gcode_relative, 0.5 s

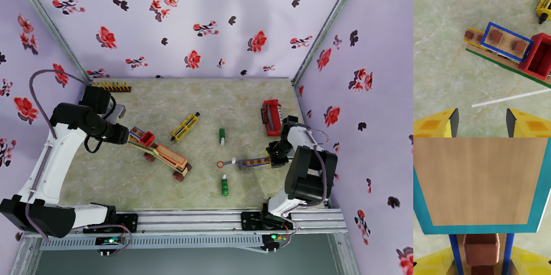R 242 -352 36, -4 11 -99, -99 -13 3, 31. L 261 250 229, 29 -7 -95, -20 -98 1, 40. Camera -121 -44 912, 48 -3 -88, -2 -100 2

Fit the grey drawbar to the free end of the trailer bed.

T1 G91 G1 X-3.7 Y-1.0 Z1.9 A-0.3 B0.5 C-0.3 S47.8
T2 G91 G1 X0.0 Y0.0 Z0.0 A0.0 B0.0 C0.0 S39.7
